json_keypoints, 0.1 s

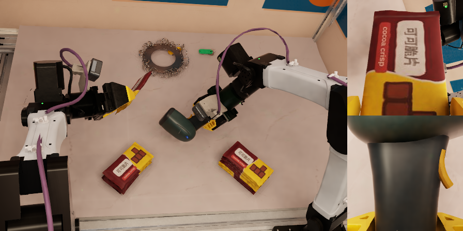R 320 -48 96, -5 54 -84, 79 54 29, 38. L 291 172 215, 34 -91 -23, -35 -35 87, 65. Camera -239 205 887, 58 -18 -80, -10 -98 14
{"right": {"points": [326.3, -112.4, 196.5, 297.0, -63.6, 87.0, 342.9, -32.2, 104.1]}, "left": {"points": [250.6, 281.4, 242.2, 276.2, 157.0, 252.0, 305.7, 186.6, 177.4]}}

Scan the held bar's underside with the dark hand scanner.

{"right": {"points": [344.6, -109.3, 177.6, 331.3, -53.7, 71.6, 348.1, -44.0, 76.4]}, "left": {"points": [250.6, 281.4, 242.3, 283.3, 164.2, 234.0, 298.5, 179.3, 195.9]}}
